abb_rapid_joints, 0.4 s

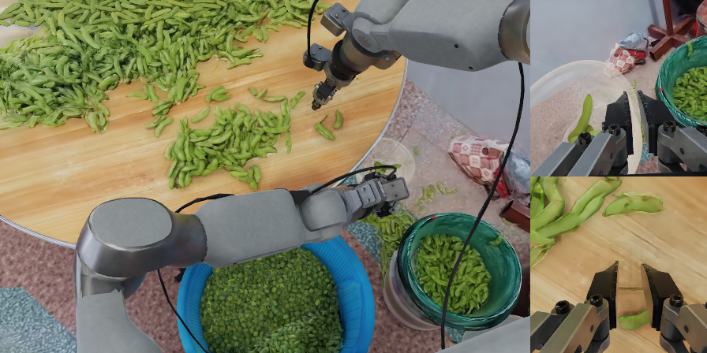R joints 59 72 -135 72 125 -32 -23, 636 -214 34, 21 15 -97, 55 -83 0, 21. L joints 166 92 -92 -76 -63 5 -4, 435 -343 -65, 21 -79 -57, -95 -3 -31, 8. Camera 111 80 830, 44 -15 -89, -31 -95 0
T_ROB_R: MoveAbsJ [59.1,71.5,-135.0,71.8,125.2,-32.2,-22.6], vmax, fine, tool0;
T_ROB_R: g_MoveTo 20.9;
T_ROB_L: MoveAbsJ [166.0,91.6,-91.5,-75.8,-62.6,4.8,-4.1], vmax, fine, tool0;
T_ROB_L: g_MoveTo 8.0;

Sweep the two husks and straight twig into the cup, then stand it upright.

T_ROB_R: MoveAbsJ [58.0,73.6,-137.9,71.2,127.5,-29.9,-23.5], vmax, fine, tool0;
T_ROB_R: g_MoveTo 21.9;
T_ROB_L: g_MoveTo 0.0;
